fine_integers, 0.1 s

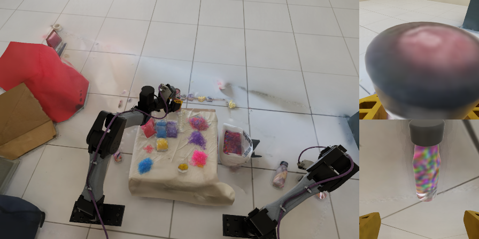R 244 -699 -115, -26 -27 -93, 74 -67 -1, 77. L 543 24 89, 53 -82 -23, -83 -55 3, 47. Camera -87 -27 971, 50 3 -87, 8 -100 1
24415,-69934,-11518,26992,12031,-5257,7737,54304,2365,8900,18435,-9615,14251,4681

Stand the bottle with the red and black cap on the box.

24423,-69944,-11511,26989,12030,-5255,7778,54226,2516,7757,18784,-9373,13770,4217
